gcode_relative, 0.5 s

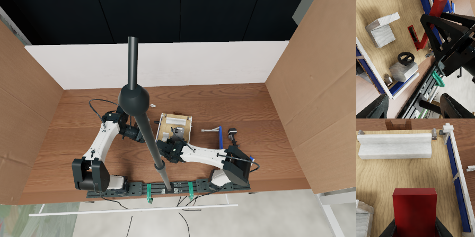R 235 -59 159, 77 -16 -61, -20 -98 1, 28. L 213 90 214, -9 -77 -63, -49 -52 70, 50. Camera -149 -35 1010, 51 -3 -86, -5 -100 0

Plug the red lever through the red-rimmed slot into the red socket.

T1 G91 G1 X0.7 Y0.2 Z-1.4 A0.5 B-0.5 C0.5 S0.0
T2 G91 G1 X0.0 Y0.0 Z0.0 A0.0 B0.0 C0.0 S50.5
